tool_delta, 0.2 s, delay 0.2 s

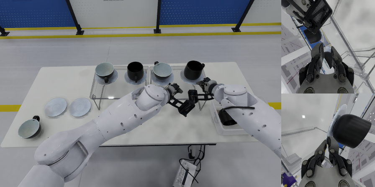R 313 620 499, -19 58 79, -25 -81 53, 5. L 165 580 418, 59 57 57, -50 81 -30, 22. Camera 780, -2 82 57, 100 2 0

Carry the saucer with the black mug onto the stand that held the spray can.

R492500498500498501517 L500500500500500500501
